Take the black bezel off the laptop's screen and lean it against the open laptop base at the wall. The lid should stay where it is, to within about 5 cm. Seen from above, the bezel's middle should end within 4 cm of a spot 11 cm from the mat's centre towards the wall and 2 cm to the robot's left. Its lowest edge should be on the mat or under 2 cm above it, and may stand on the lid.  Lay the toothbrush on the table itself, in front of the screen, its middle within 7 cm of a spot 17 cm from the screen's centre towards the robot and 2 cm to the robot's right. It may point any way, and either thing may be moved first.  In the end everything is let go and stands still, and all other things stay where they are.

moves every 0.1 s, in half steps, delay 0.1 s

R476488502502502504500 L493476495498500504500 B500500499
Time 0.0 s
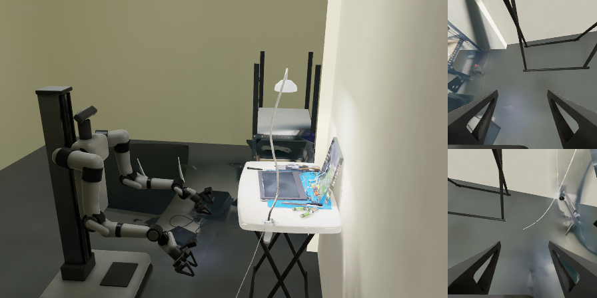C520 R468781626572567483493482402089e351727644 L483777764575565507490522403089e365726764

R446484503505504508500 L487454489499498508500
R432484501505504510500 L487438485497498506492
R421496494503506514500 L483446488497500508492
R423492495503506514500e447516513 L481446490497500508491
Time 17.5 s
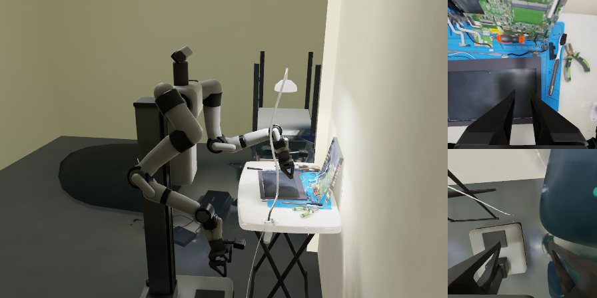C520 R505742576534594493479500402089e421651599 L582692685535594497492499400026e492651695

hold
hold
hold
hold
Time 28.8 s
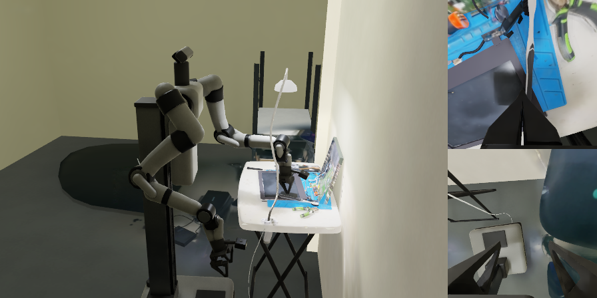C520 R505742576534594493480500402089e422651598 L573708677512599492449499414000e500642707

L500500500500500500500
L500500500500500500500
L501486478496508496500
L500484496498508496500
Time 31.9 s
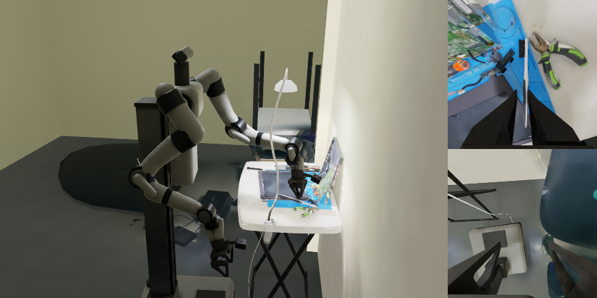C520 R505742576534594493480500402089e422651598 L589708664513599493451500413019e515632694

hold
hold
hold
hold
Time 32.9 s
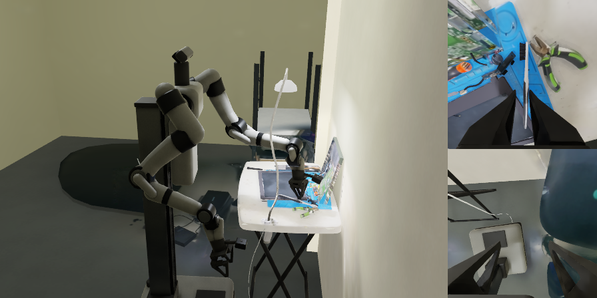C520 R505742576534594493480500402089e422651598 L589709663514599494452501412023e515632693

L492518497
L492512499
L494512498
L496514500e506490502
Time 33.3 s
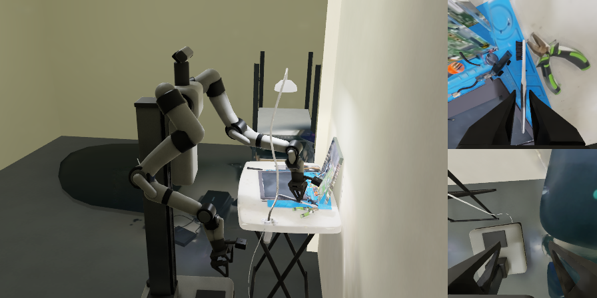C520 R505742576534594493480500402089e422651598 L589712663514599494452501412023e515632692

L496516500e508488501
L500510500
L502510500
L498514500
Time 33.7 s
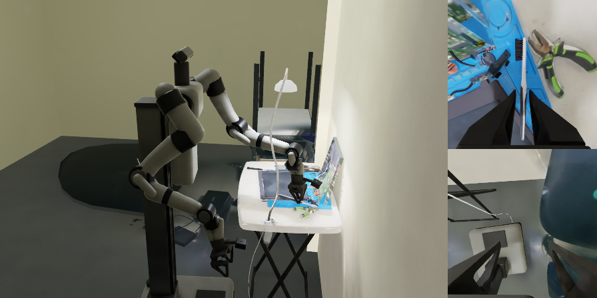C520 R505742576534594493480500402089e422651598 L589714664514599494453501412023e516631692

L498508496
L500500496
L500500500
hold
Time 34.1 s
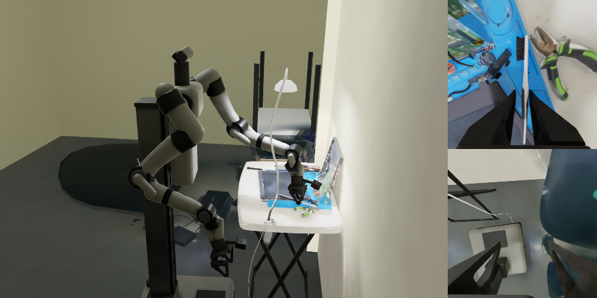C520 R505742576534594493480500402089e422651598 L589715664514599495453502412024e516631691

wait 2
L498500496500502500494
L498498494500504500494
L496498494500504500491
L498498494500502500494
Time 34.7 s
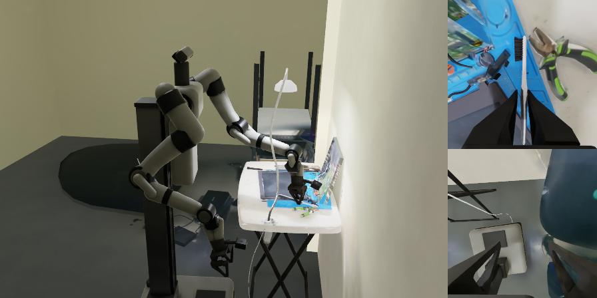C520 R505742576534594493480500402089e422651598 L589715663514599495451502413015e516631691

L498498494500502500493
L498498496
L496500498
L498498496
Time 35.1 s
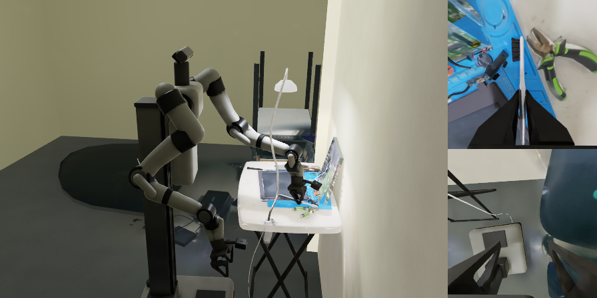C520 R505742576534594493480500402089e422651598 L588715663514599495451502413012e516630691

L500498496
L498498498500500500489
L498498498500500500489
L500498498498500500490
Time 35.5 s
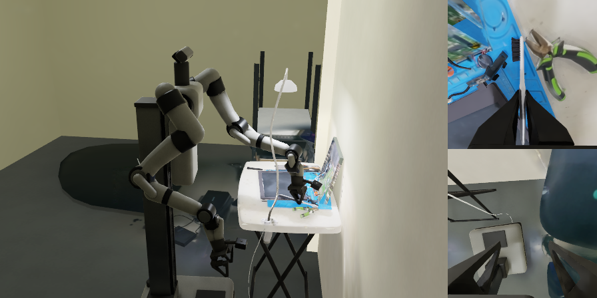C520 R505742576534594493480500402089e422651598 L589715662515599494451502413011e516631691

hold
L496502502
hold
hold
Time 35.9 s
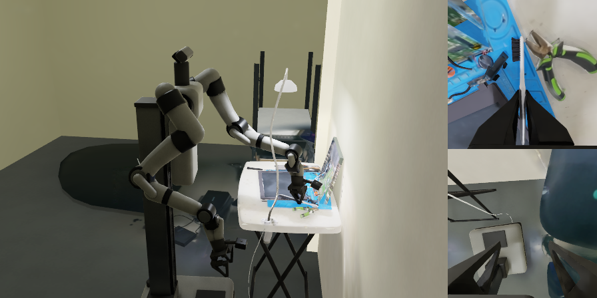C520 R505742576534594493480500402089e422651598 L589715663514599494451502413011e516631692

hold
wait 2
L497480508500504500490
L491460519498506498490
L477460542496512496490
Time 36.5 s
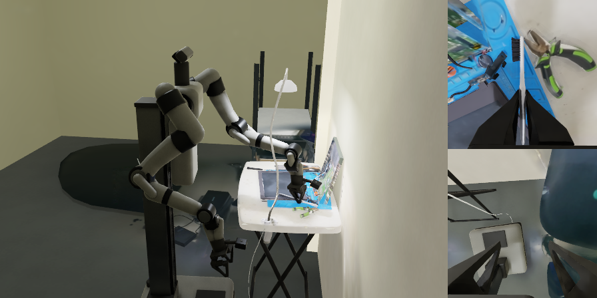C520 R505742576534594493480500402089e422651598 L588710662515599492448501414011e514631697

L462472561498518496490
L443492570500520500490
L441498568500520500490
L450500554500518500490
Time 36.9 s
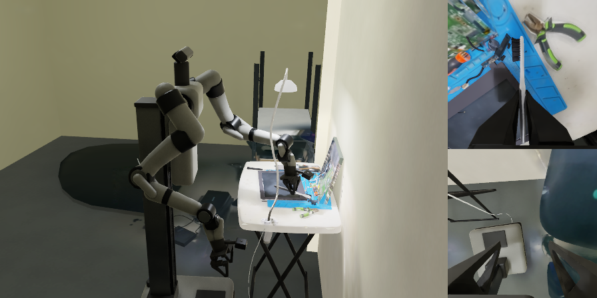C520 R505742576534594493480500402089e422651598 L578706674516598487435500424011e506630715

L449502550500518500490e471466574
L443500546500522500490e469458574
L445500550502520500490
L451498551502520498490
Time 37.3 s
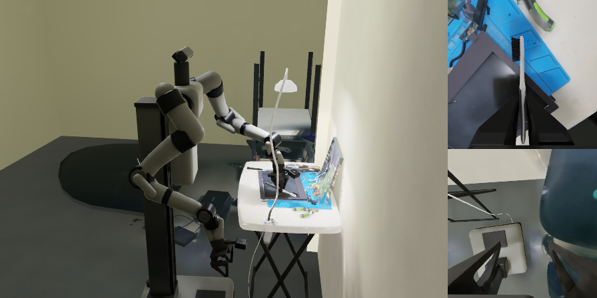C520 R505742576534594493480500402089e422651598 L566707681513598484424499435011e499624729

L445500548502522498490
L439504546502520500490
L441504548502520500490
L443502548502522498490
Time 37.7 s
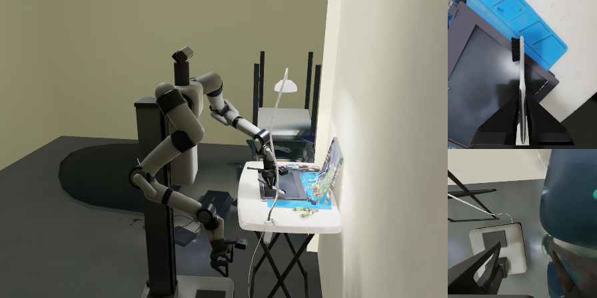C520 R505742576534594493480500402089e422651598 L554707689511598481415499447011e493615740

L443502546504520500490
L441504546504520500490
L445502542502522498490
L449504542502520500490
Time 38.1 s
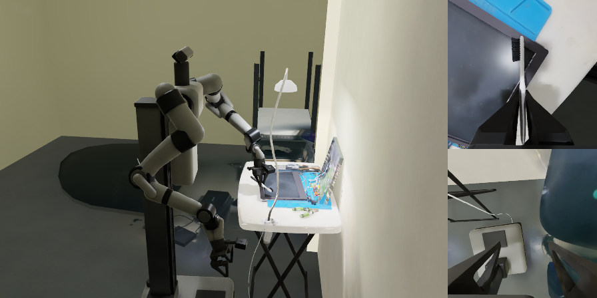C520 R505742576534594493480500402089e422651598 L544708695509598481409500459011e488608745

L458510537502518500490
L470512526500516498490
L475512520500512500490
L481510515502508500490
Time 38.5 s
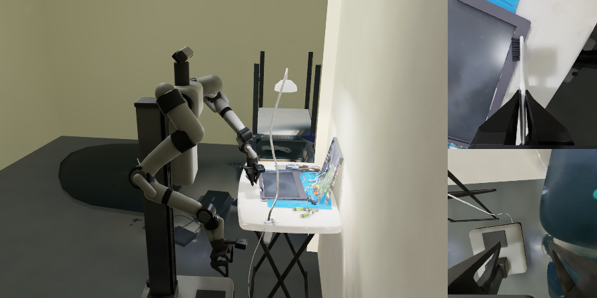C520 R505742576534594493480500402089e422651598 L536710701507598480405500468011e484602748

L491512511502506500490
L497514508500506500490
L498516506500506500490
L499518508
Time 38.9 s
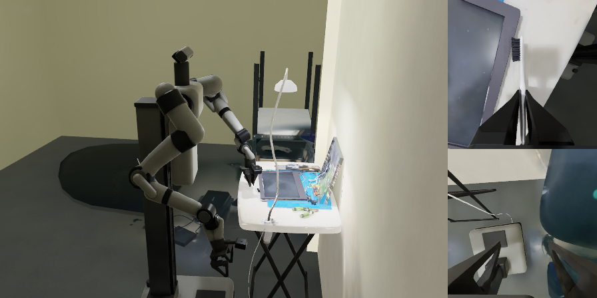C520 R505742576534594493480500402089e422651598 L534713703506598480404500473011e484602749

L498516502500504498490
L498516500500506498490
L500512504
L500506502
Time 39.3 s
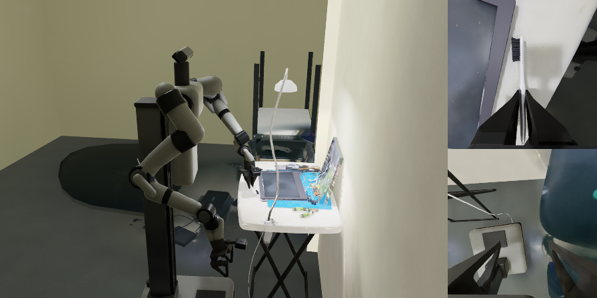C520 R505742576534594493480500402089e422651598 L534715703506598480403501475011e483603748

hold
hold
hold
hold
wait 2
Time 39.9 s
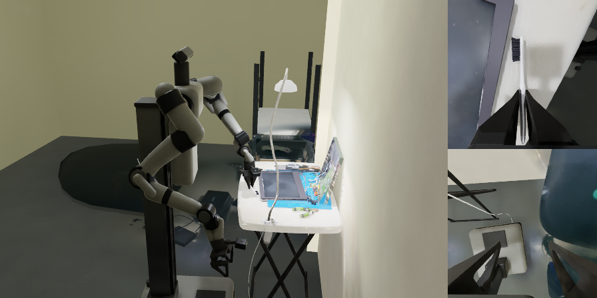C520 R505742576534594493480500402089e422651598 L534715703506598480403501475011e483604748

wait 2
L500500502500500500516
L500500502500500500516
L500500500500500500513
hold
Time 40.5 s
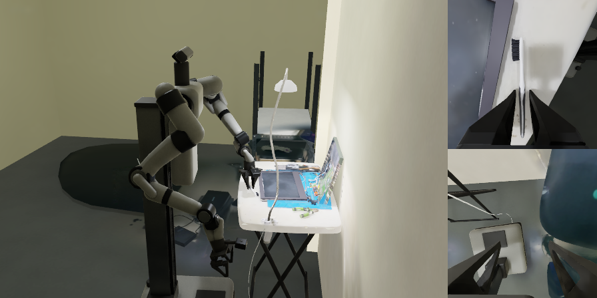C520 R505742576534594493480500402089e422651598 L534716703506598480403501475025e483604748

hold
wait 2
L508474497
L518448495498500500500
L543444483494498496500
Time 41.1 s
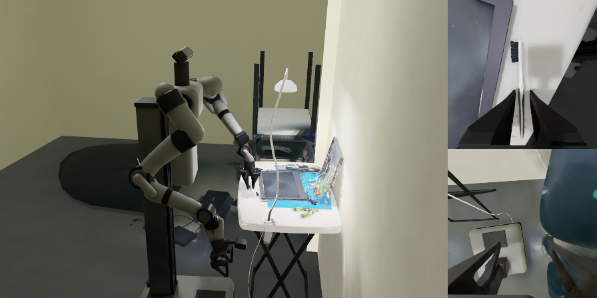C520 R505742576534594493480500402089e422651598 L534712701505598478403499476025e484603748

L565458484495496492500
L557474482496496494500
L558480476492496495500
L565486478492496495500
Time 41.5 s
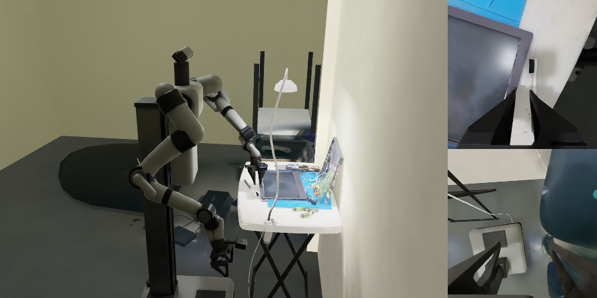C520 R505742576534594493480500402089e422651598 L546707698509596475404502474025e487604747

L576484473491496493500
L558484472494498494500
L558486474494498494500
L566488475492498495500
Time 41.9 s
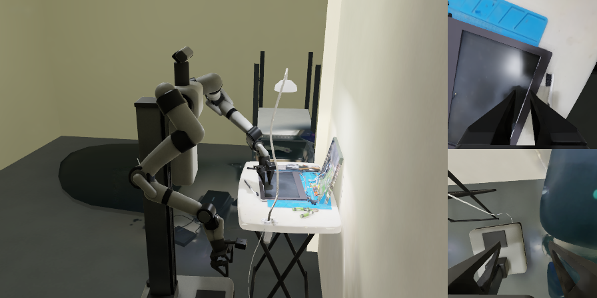C520 R505742576534594493480500402089e422651598 L557706693511595470404503472025e490608744

L578482473491496491500
L560482474493498492500
L556486470494500494500
L564490468491498493500
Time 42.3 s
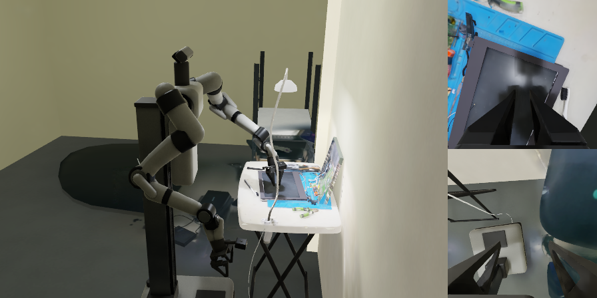C520 R505742576534594493480500402089e422651598 L568705688515593466405505470025e494614740

L575486461489496491500
L552488470494498494500
L548492467494500494500
L557496460493498492500
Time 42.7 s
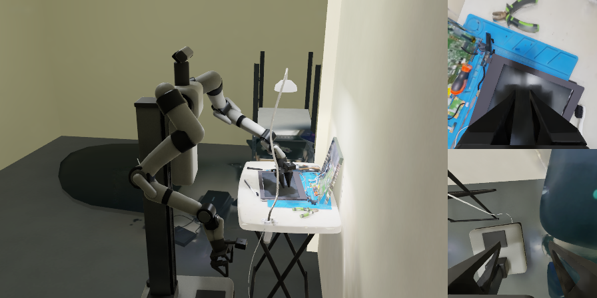C520 R505742576534594493480500402089e422651598 L577705683518591462405506468025e498618734

L567496451491498491500
L545490459493500492500
L546492465494498494496
L556498464494498494500
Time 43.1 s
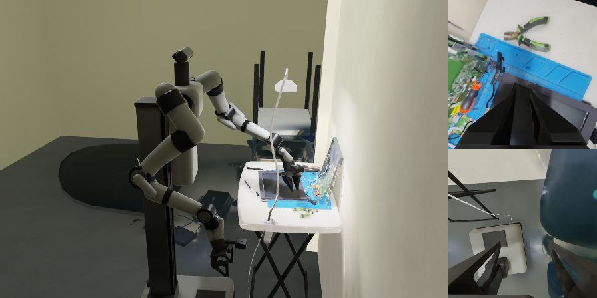C520 R505742576534594493480500402089e422651598 L588706675523588459406509466023e504624726

L565498453491498493500
L543488455493500492500
L538492463496500494500
L540498473496498494500
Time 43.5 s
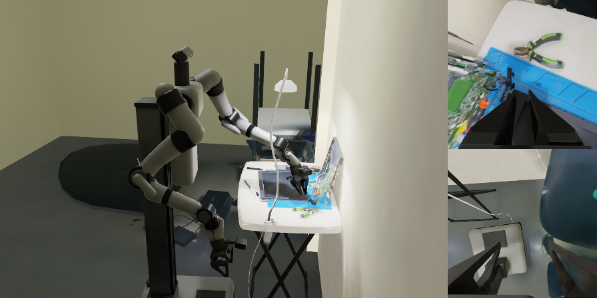C520 R505742576534594493480500402089e422651598 L595707668526586456406510466021e508626718

L540500473496498496500
L534494470496500496500
L527490480
L523494488
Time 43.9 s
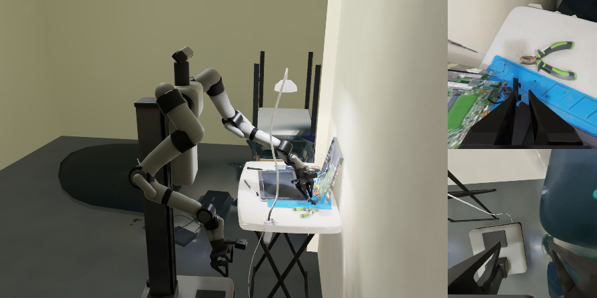C520 R505742576534594493480500402089e422651598 L601709663527585454407511465021e511627712

L519498491
L517500489498500498500
L517496487
L519496491
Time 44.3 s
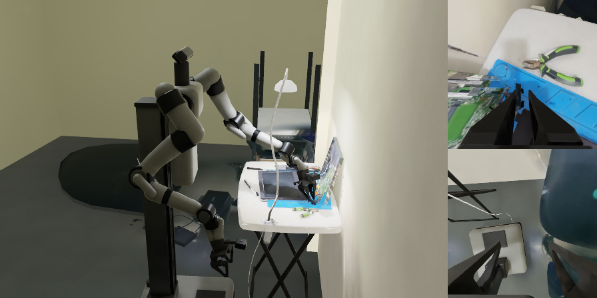C520 R505742576534594493480500402089e422651598 L603711662527584454407511465021e513628708

L519496491
L517496491
L512492493
L508490497
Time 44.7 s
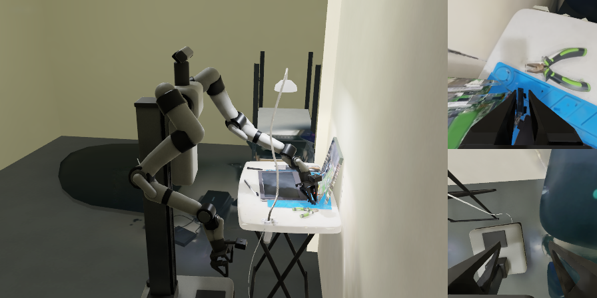C520 R505742576534594493480500402089e422651598 L604712660527584453407511465021e515627705

L508490501
L508490501
L508490501
L506492502
L504494500
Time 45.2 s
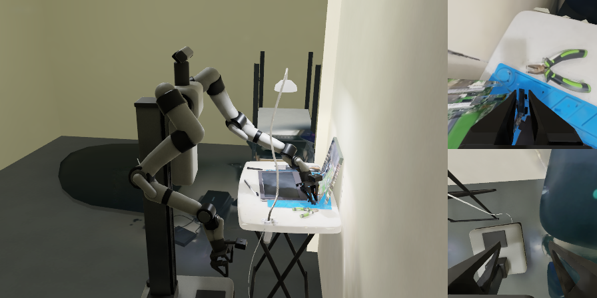C520 R505742576534594493480500402089e422651598 L605711660528584454407511465021e515627704

L502496500
hold
L504502496
L504508494
L501506492
L499506492
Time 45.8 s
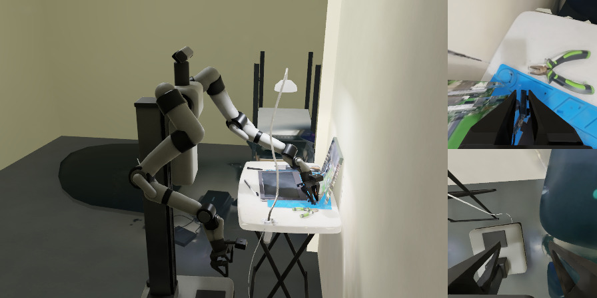C520 R505742576534594493480500402089e422651598 L606711659528584453407511465021e516627703

L502508496
L500510498
L500506496
L500506498
